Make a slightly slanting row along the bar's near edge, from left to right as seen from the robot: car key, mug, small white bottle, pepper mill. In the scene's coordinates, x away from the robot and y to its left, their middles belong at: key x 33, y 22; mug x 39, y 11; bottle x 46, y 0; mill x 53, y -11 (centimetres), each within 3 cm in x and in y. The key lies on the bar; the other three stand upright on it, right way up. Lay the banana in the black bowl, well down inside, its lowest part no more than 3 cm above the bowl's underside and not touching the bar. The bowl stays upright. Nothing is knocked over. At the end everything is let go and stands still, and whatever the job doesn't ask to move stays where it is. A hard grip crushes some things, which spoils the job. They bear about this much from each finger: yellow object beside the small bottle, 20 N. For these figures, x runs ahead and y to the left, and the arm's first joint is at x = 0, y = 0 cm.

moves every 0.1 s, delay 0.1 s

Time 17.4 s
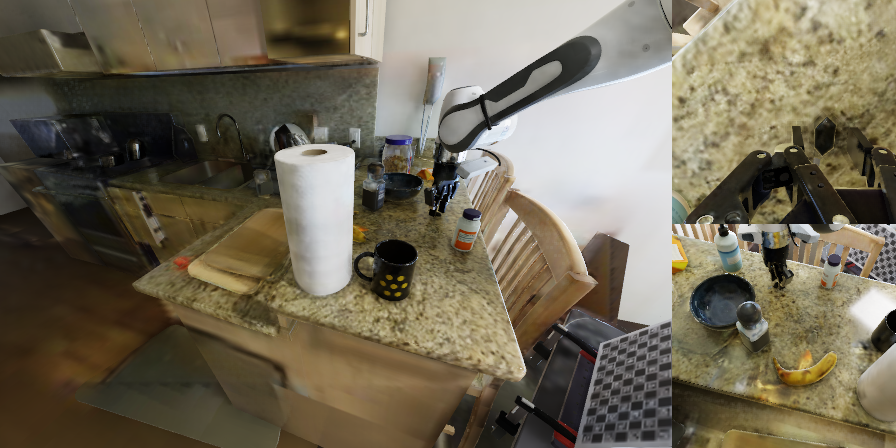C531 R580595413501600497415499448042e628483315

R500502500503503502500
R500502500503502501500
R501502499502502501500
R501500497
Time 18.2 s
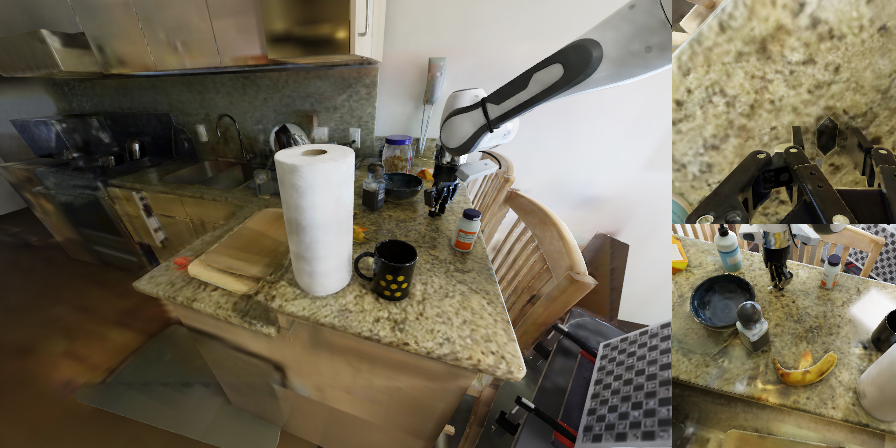C531 R580596413500600499413499450042e628483314

hold
hold
hold
hold
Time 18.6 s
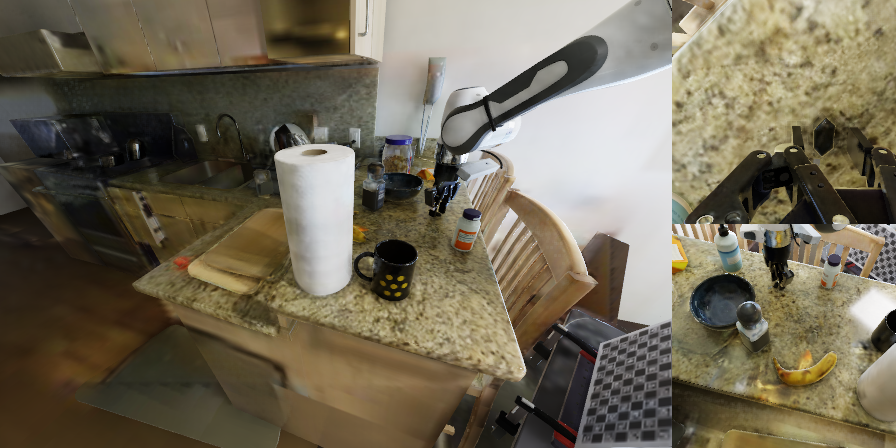C531 R580596412499600499413499450042e629482314

hold
hold
R500500501500500499460
R500500501500500499460
R500500501500500499462
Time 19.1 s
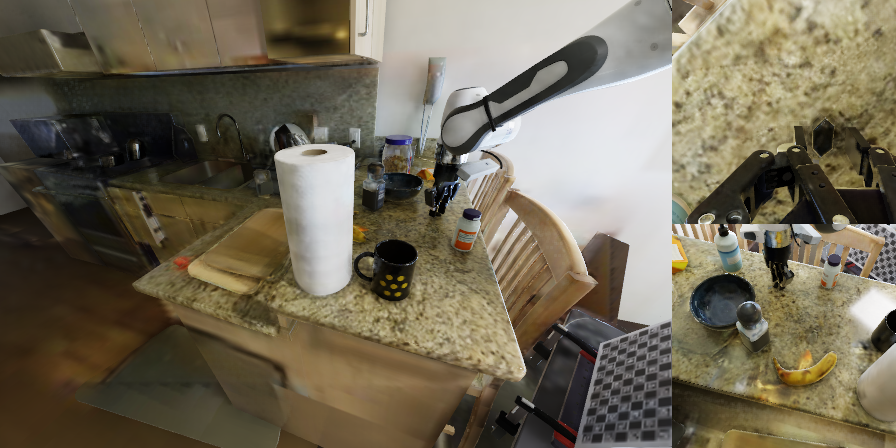C531 R580596412499600499413499450034e629482314

R501500502500500499471
R501500502500500500481
R501500502500500500483
R500500501500500500483
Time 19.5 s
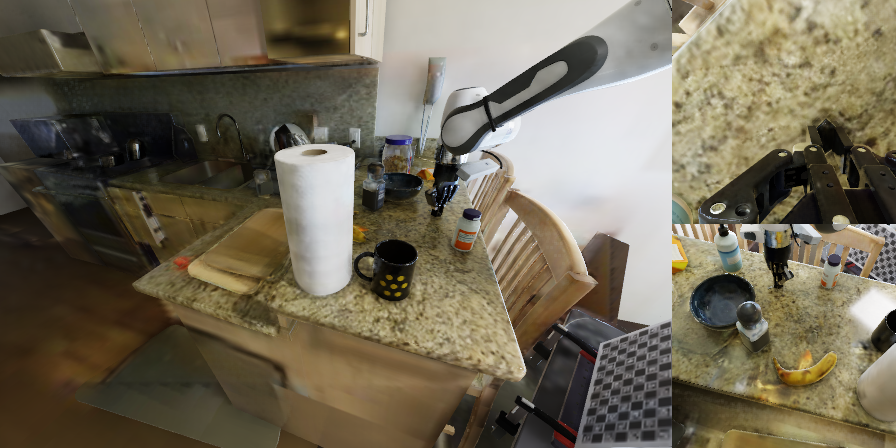C531 R580596412499600499413499450017e629482314

R500500501500500500483
R500500501
R500500501
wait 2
R500491501
R500482501
R501472501
R501463499
R503469496
R503479495
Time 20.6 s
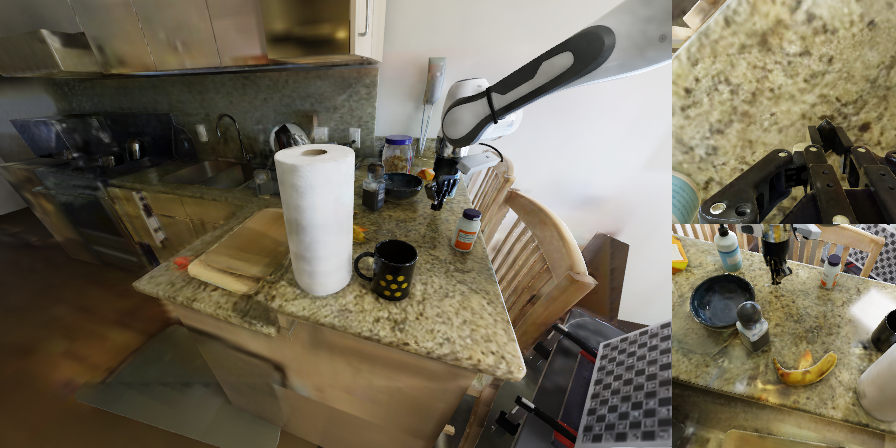C531 R579591414499600501413500450017e629482313

R504489494
R504495495
R503497495
R503497495
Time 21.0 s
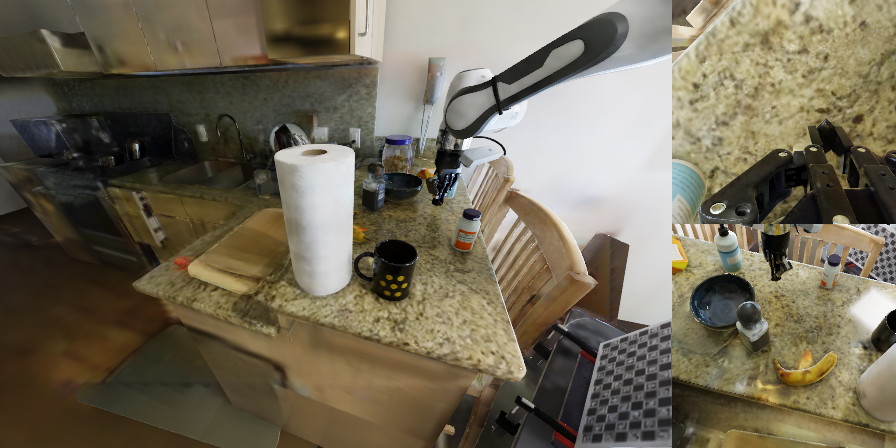C531 R579587414499600501413499450017e631481312

R502497496
R501496498
R501497499
R500498499
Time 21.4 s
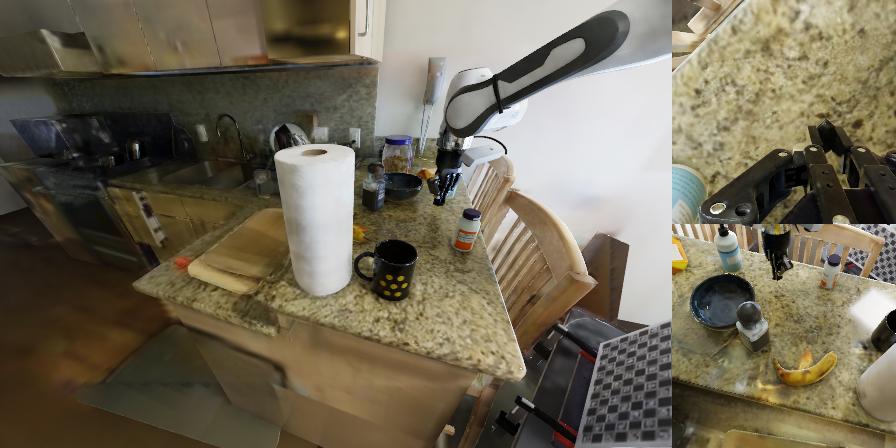C531 R580586413499600499413499450017e631481312

hold
hold
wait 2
R492499490
R485498480
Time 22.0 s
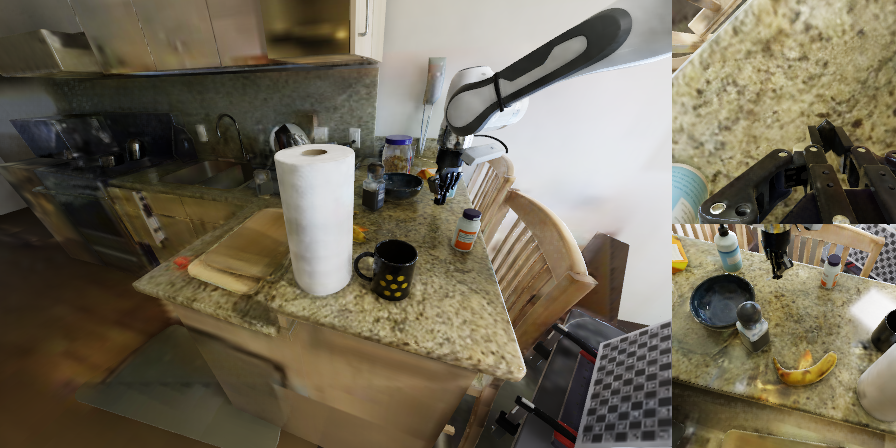C531 R580586413499600499413499450017e631481311

R472495463
R463493448
R456492434
R453490426
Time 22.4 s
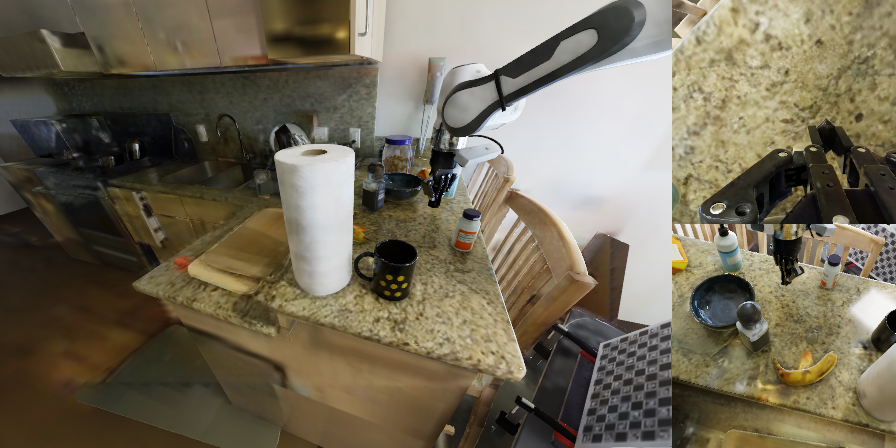C531 R571584404500600499413500450017e631479308

R456490421
R460489419
R469490416
R477490414
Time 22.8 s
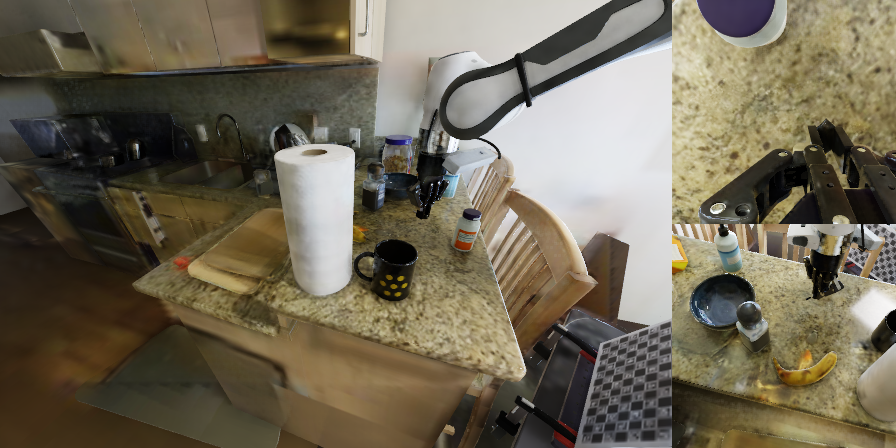C531 R557581385500600499413499450017e633477301

R489490411
R498489409
R511489409
R520490409
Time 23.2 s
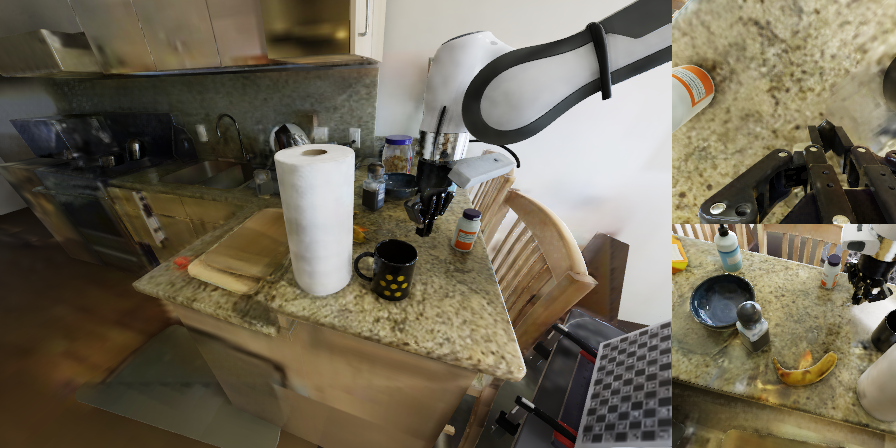C531 R548577356500600498413499450017e642474291

R527495409
R530500410
R529516417
R526530424
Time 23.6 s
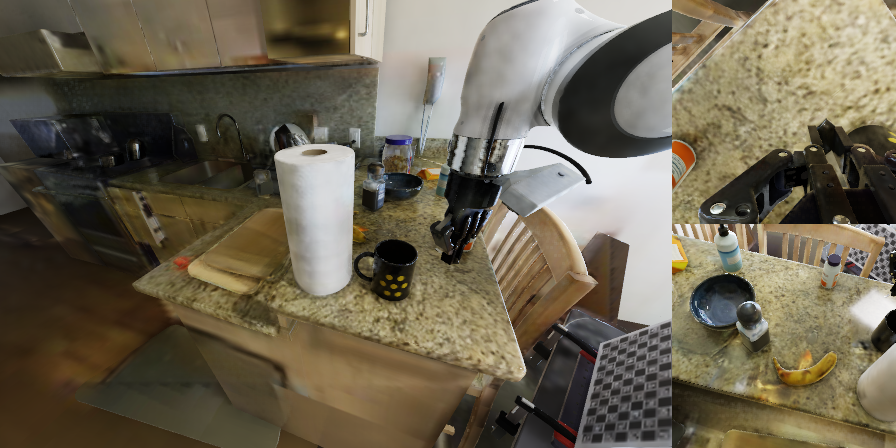C531 R553575330501600500414501450017e655473281

R519542445
R510548465499501503490
R503545483499501504490
R499539492499501504490
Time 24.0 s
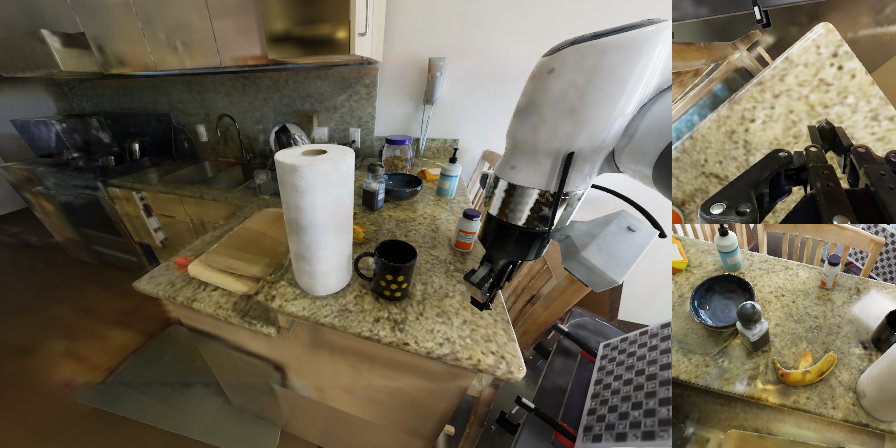C531 R559585313503600501414503449017e662474276

R496531496498502503490
R494525496498502503490
R493520496498501503490
R492517496499501503490
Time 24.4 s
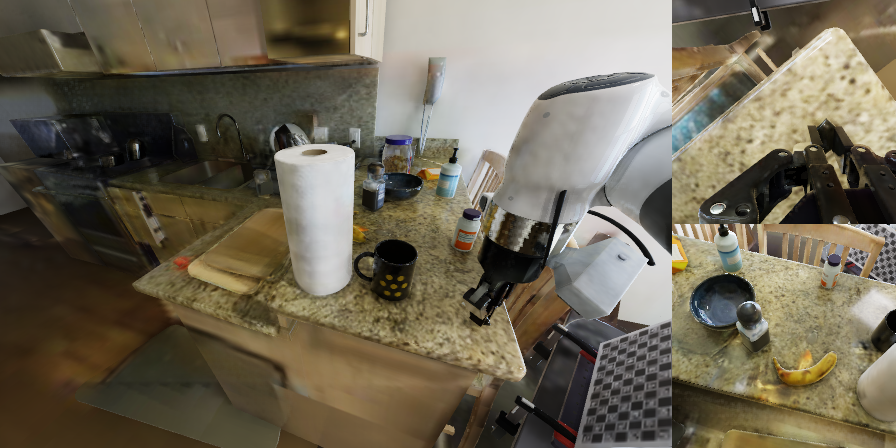C531 R560593313502600501414502449017e660474277

R494512496499501503519
R496508496499501503519
R496506496499501503519
R496505496499501503511
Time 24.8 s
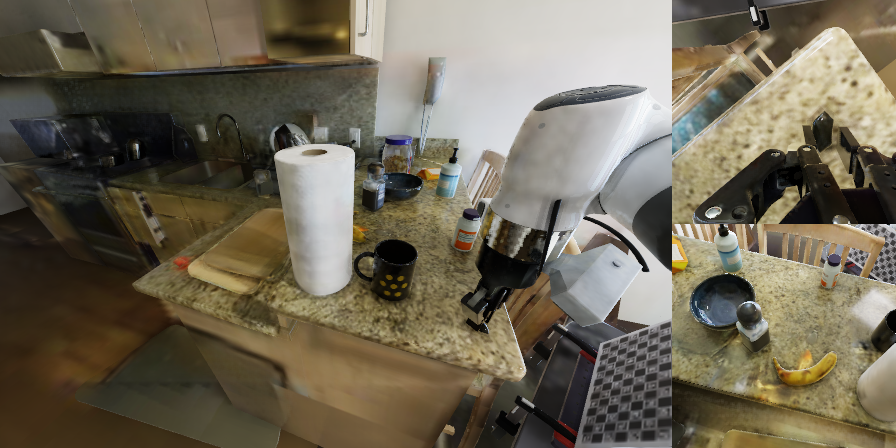C531 R560594313502600501414502449030e659474277

R496505496499501503500
R496505496499501503500
R496505496499501503500
R496505496499501503500
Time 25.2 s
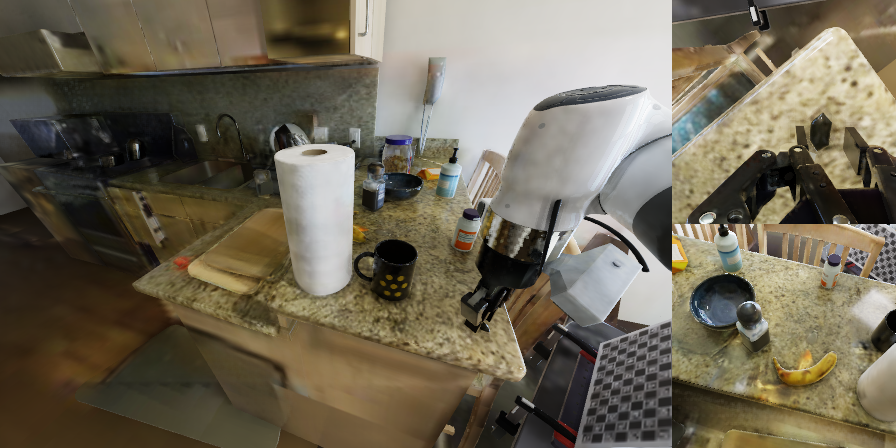C531 R560595312502600501414502449036e659474277

R497505497499501502500
R499504499
R499502501
R500501502
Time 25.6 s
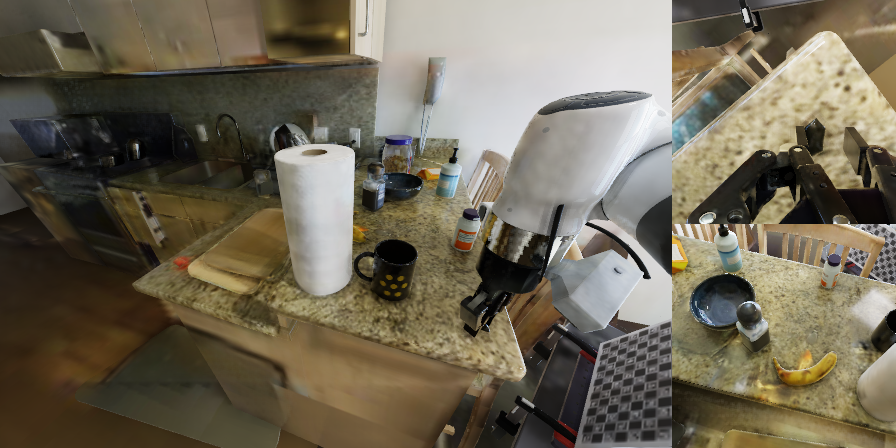C531 R559596311500600500413500450036e659474277

R500500502
hold
hold
hold
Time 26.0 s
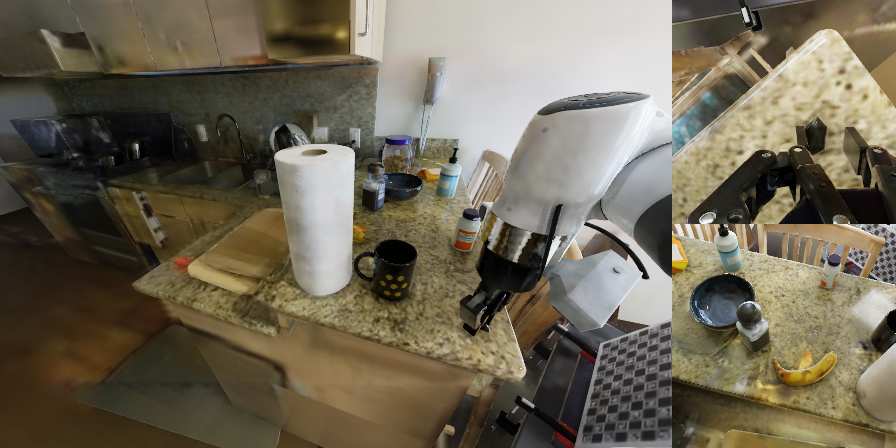C531 R559596312500600500413500450036e659474277

hold
R499489500
R499478500
R496457505
R494440508
R485429522
R477425533
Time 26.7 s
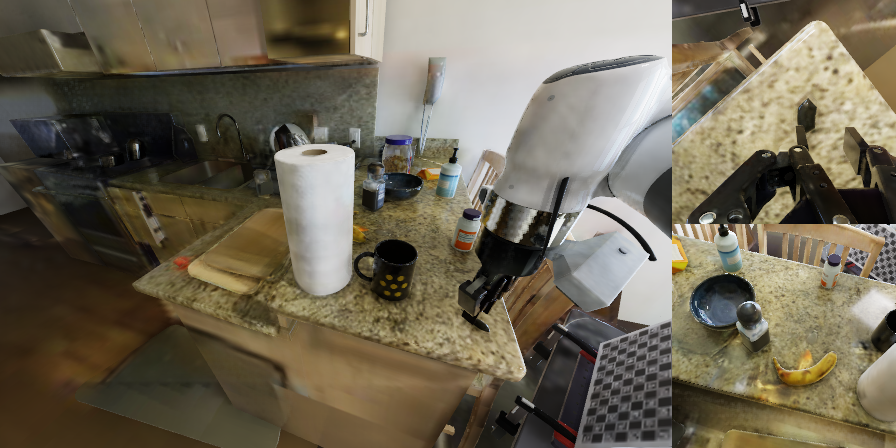C531 R557586313499600501413499451036e661474276

R469432546
R464440555499499497500
R461455558499499496500
R459467559499499495500
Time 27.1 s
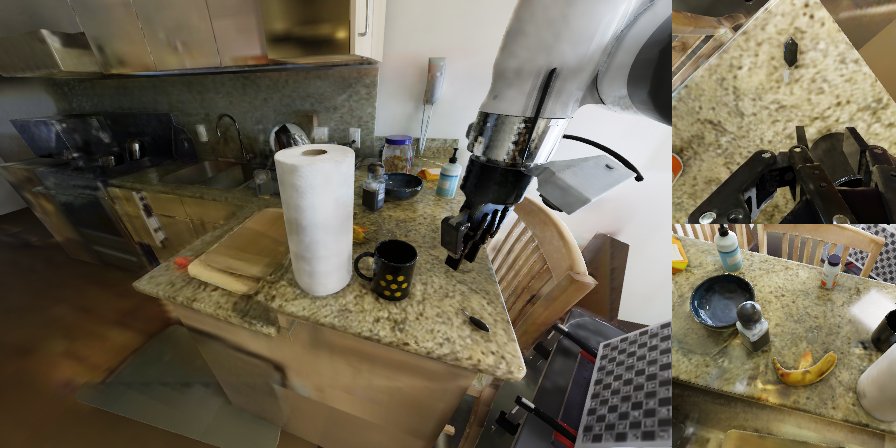C531 R549568322495600500413496451036e660474276

R464489551499499494500
R470505544500499494500
R482516530500499494500
R491519519501499494500
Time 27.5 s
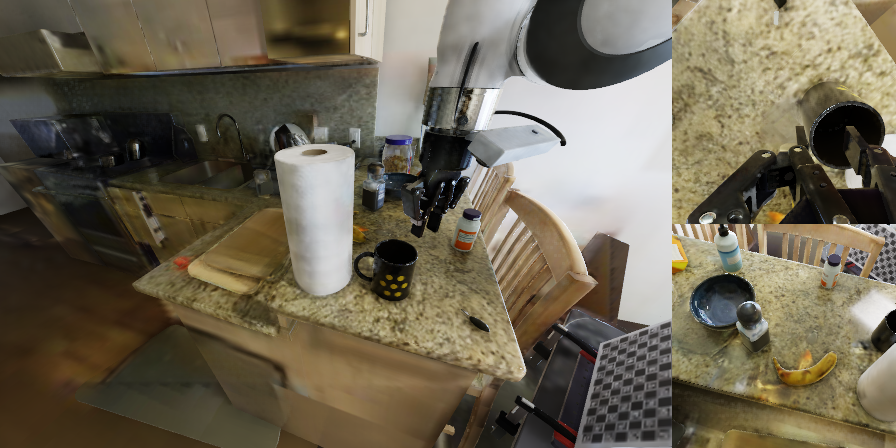C531 R537562337495600499413495451036e646473284

R496511512502499496500
R499502510502499497500
R499496509503499498500
R500494508503499499500
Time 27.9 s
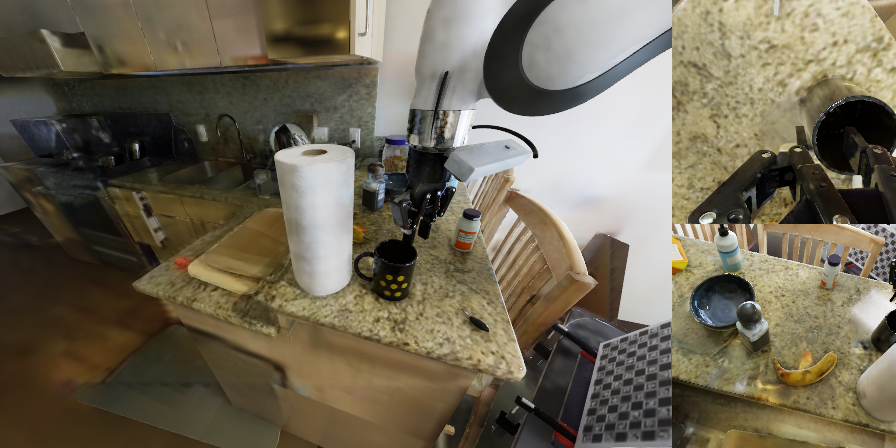C531 R536567339498600497413497451036e641474287

R501495508503499499500
R501496508503499498500
R501496506
R501497504
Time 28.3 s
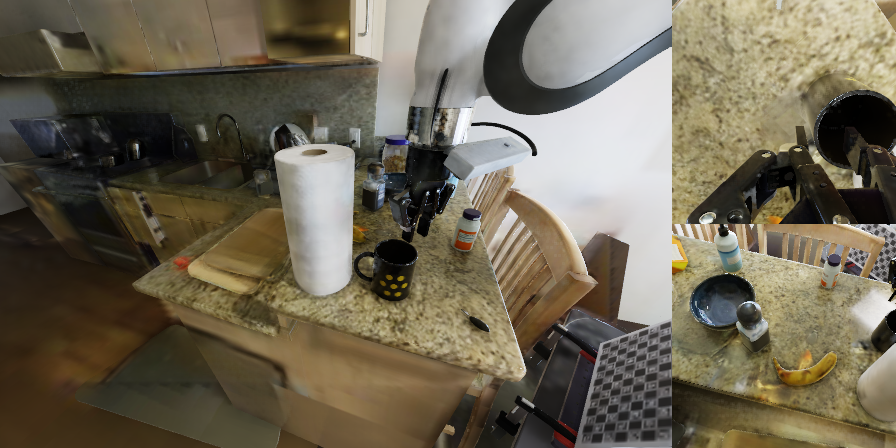C531 R536567340499600499413498450036e641474287

hold
hold
R501501497
R501501497
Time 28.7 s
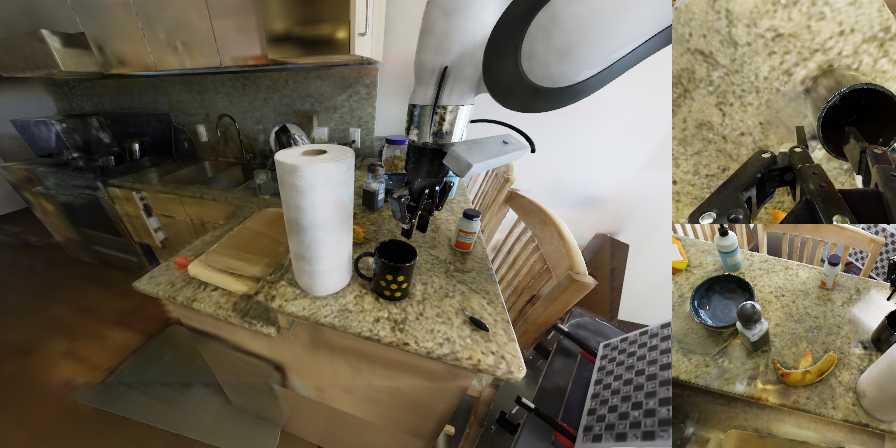C531 R536566341499600500413499450036e641474288

hold
hold
hold
hold
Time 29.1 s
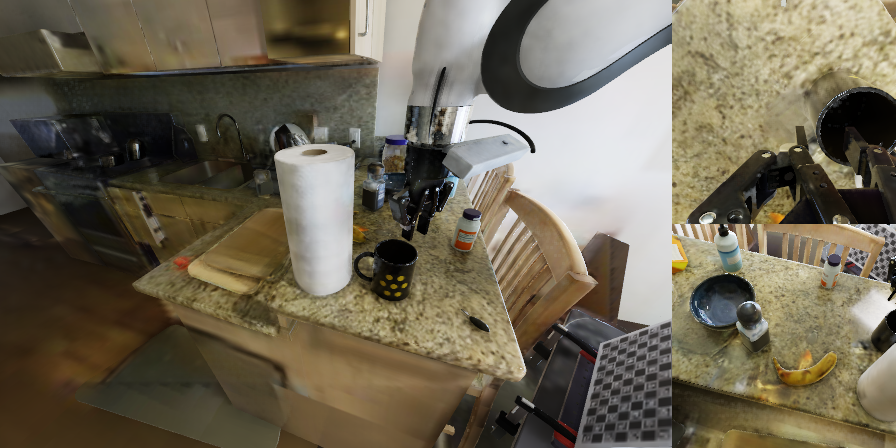C531 R536566341500600500414500450036e640474288

R499509502
R497519504
R497529504
R496536504
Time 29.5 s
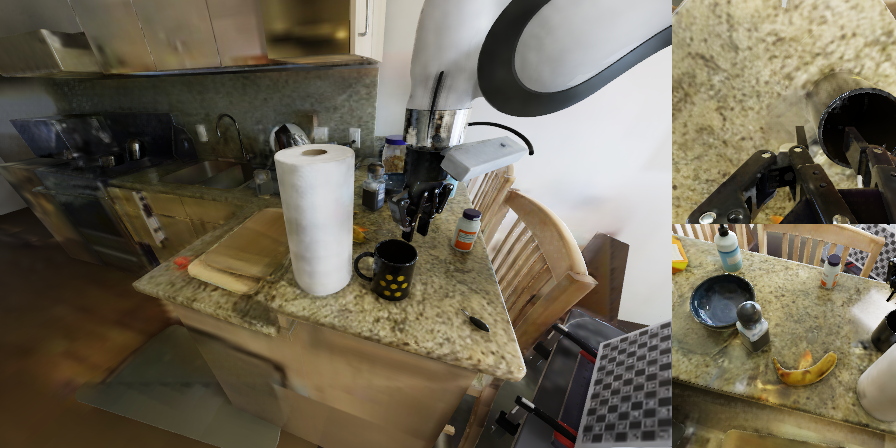C531 R536568341501600499413501450036e639474289

R496535503
R498531502
R499520501501500503500
R499511501501500503500
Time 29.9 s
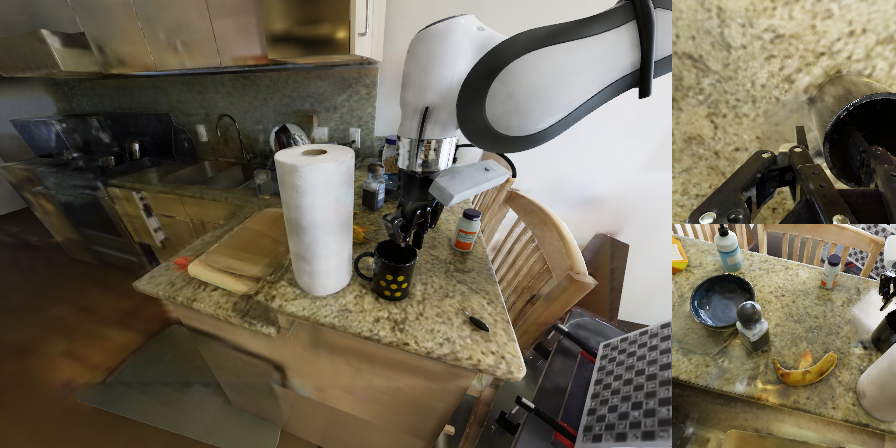C531 R535577342503600498413502450036e636475291

R500505501501500504500
R499502500502500504500
R500502500501500504500
R500503500501500503500
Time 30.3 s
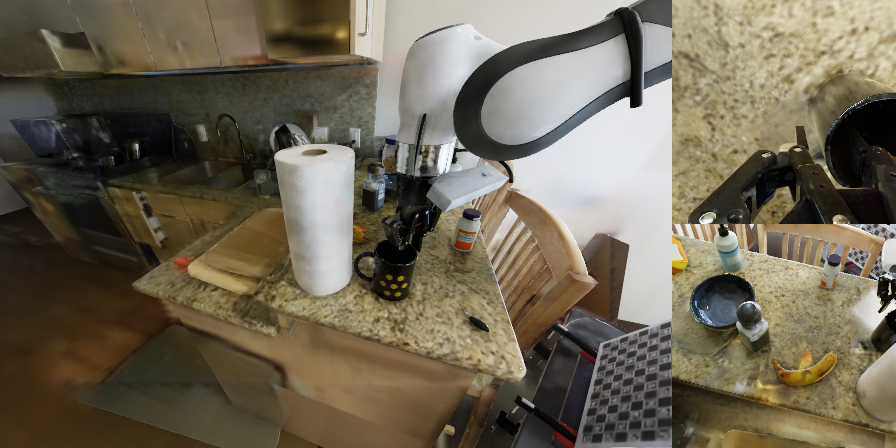C531 R535578342503600498413501450036e635475291

R501503499501500503500
R500503499501500503500
R501502499501500503500
R502500499
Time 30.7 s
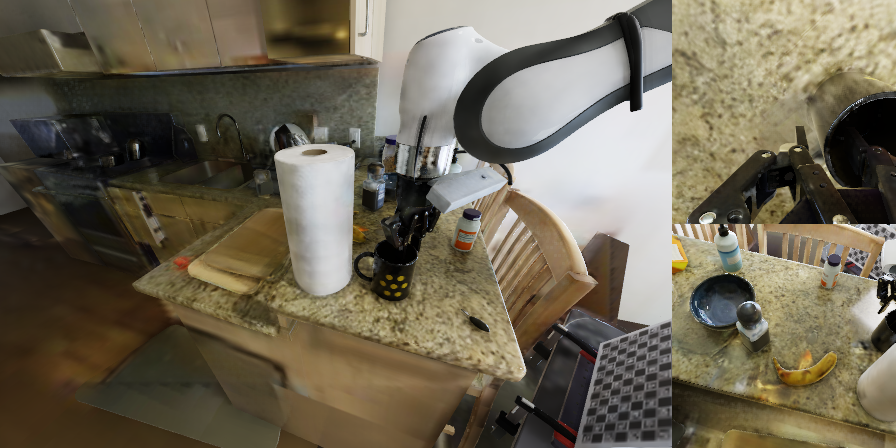C531 R534579342501600499413501450036e635475291

R503499498
R502498498
R501498499
hold
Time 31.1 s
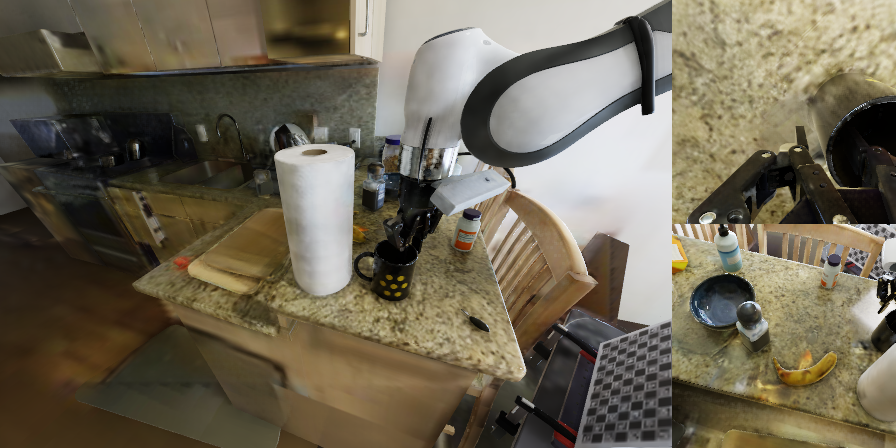C531 R535579342500600500413500450036e636475290

hold
hold
hold
R499501500499500500464
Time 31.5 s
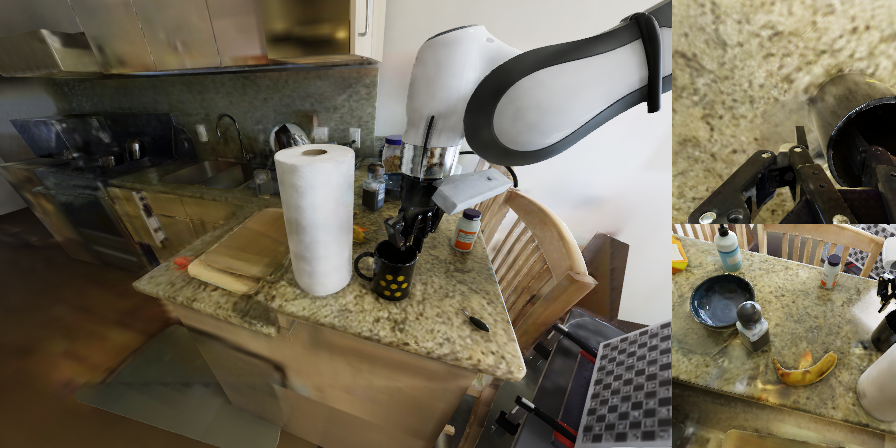C531 R535579342500600500413500450036e637475290

R499501500499500500464
R499501500499500500468
R499501500500500500477
R499501501500499500486
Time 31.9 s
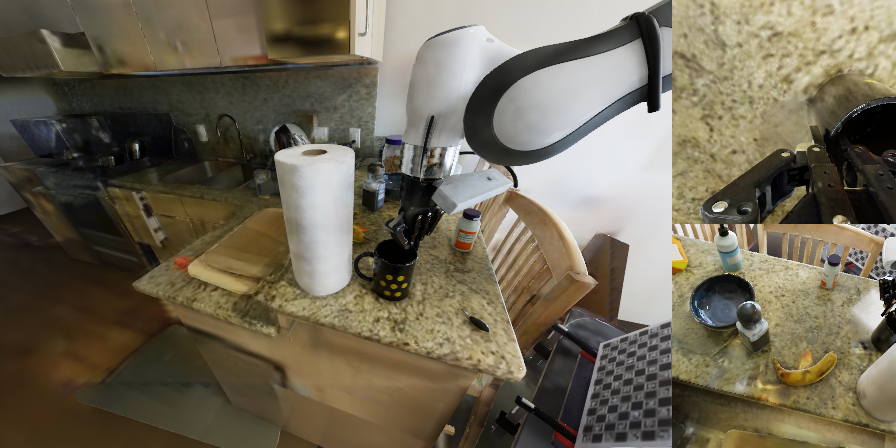C531 R535579342499600500413499451014e637475290

R499501501500499500493
R499501501500499500493
R499501501500499500493
hold
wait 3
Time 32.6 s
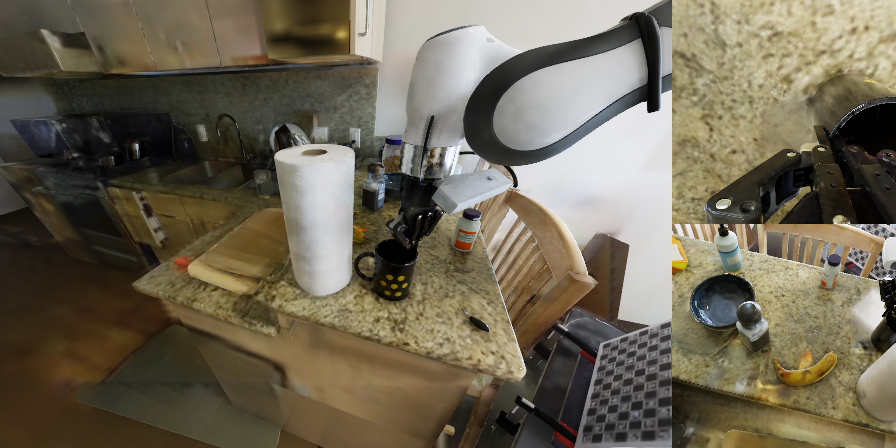C531 R535579342499600500413499450007e637475290

R503492499
R507484498
R507472497
R506461497
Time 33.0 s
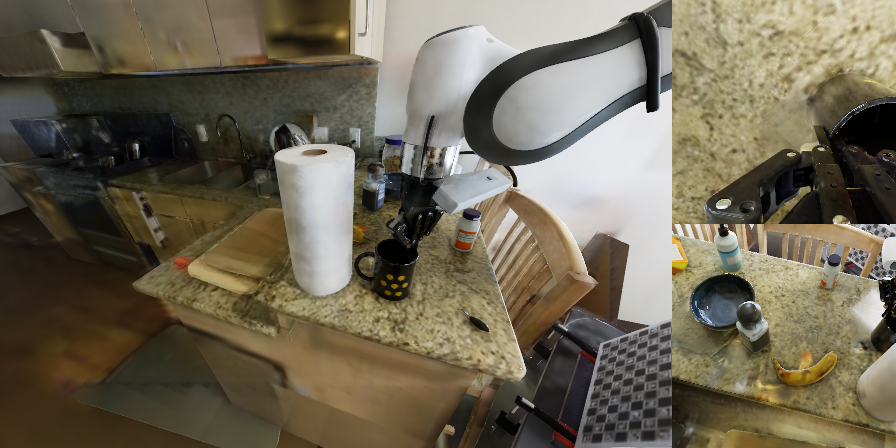C531 R535579342499600500414499450007e637475290

R506462496
R505468496
R505477495
R505483496
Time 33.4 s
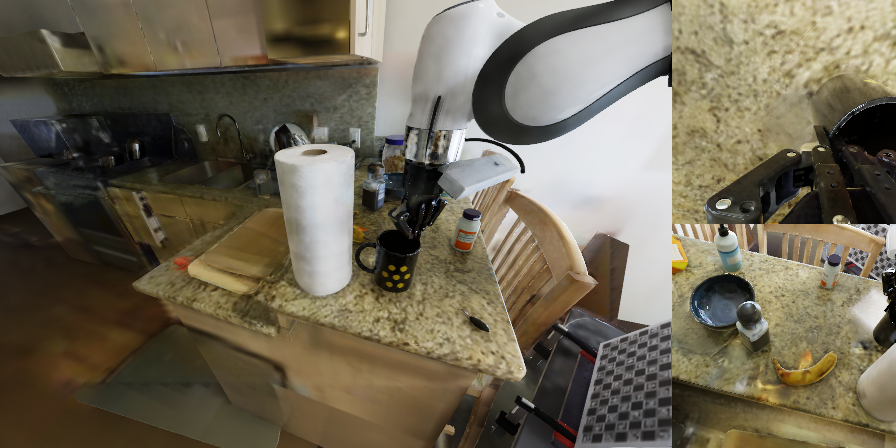C531 R536573342499600500414499450007e639474289

R504485496
R504485496
R503486496
R502489497
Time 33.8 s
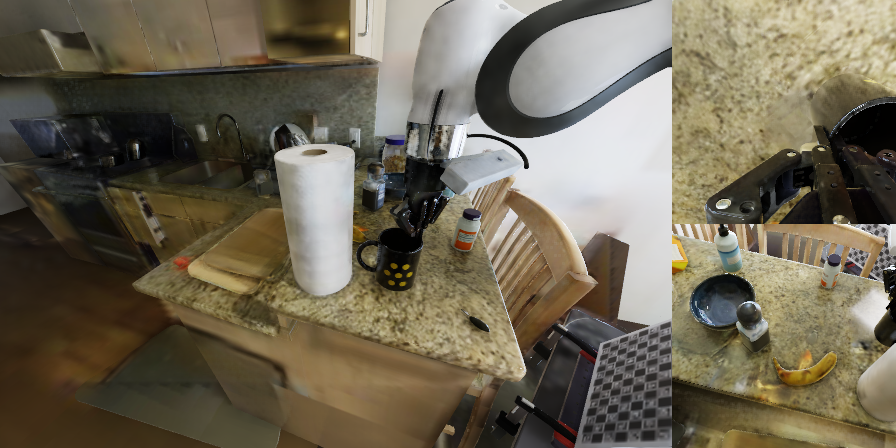C531 R536571342499600500414499450007e640474288

R501494498
hold
hold
R499503501
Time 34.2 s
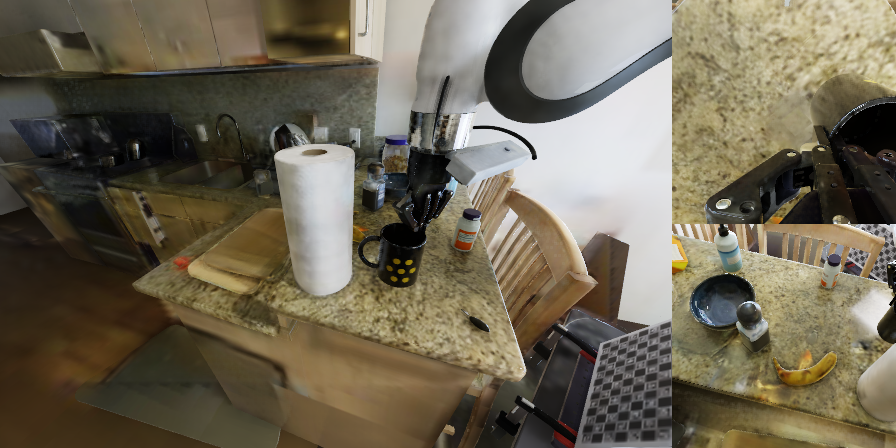C531 R537568341499600500414499450007e641474288

R499503501
R499503501
R499503501
R499503501
R499502501
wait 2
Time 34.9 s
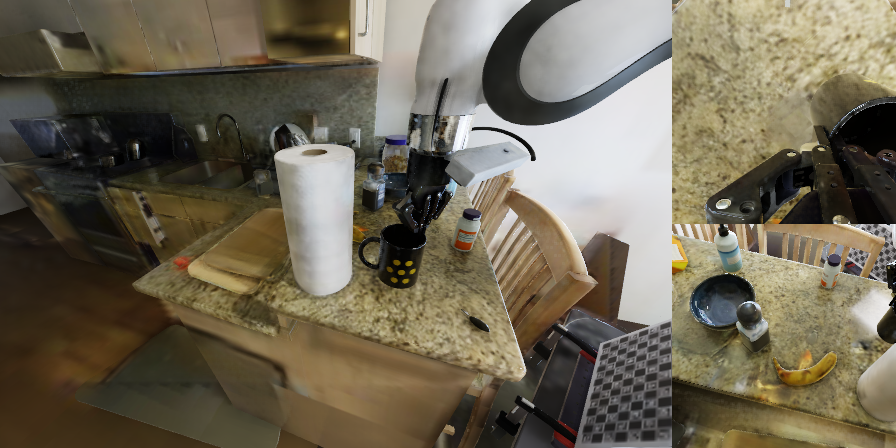C531 R537569341500600500414500450007e641474288

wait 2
R510500502
R520500503
R540500506
R559499506
R577498507
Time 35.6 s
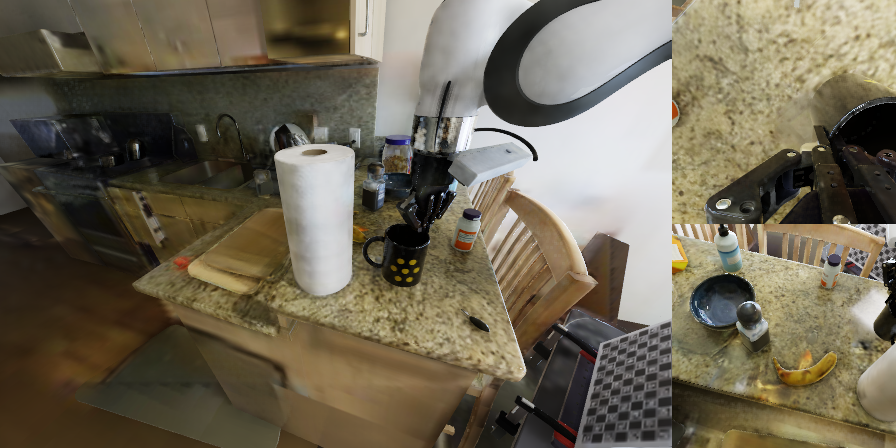C531 R541570343500600499413500451007e643474287

R589498507
R590501505
R587505504
R573510501502498500493
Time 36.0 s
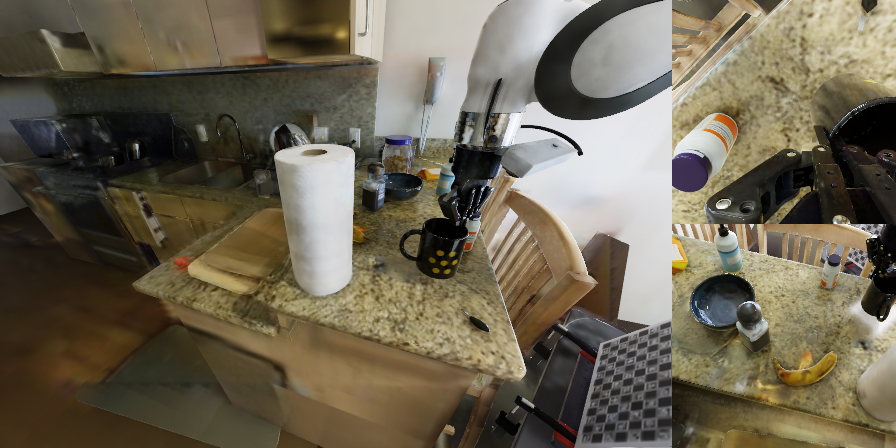C531 R562570348500600498412499452007e656473281

R560515499502498500493
R540519497503497500493
R524522498503497500493
R512520499503497501493
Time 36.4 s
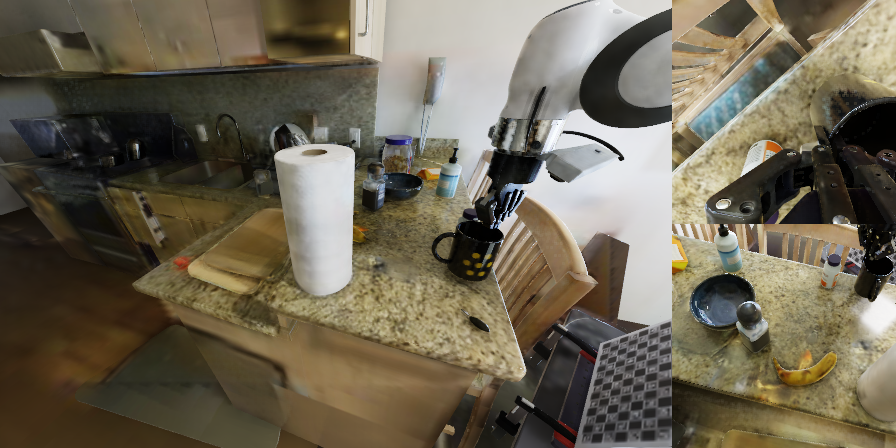C531 R578573348500600497412498452007e666475275

R507519501503497501493
R505515502503498501493
R505512503503498500493
R505508503503498500527
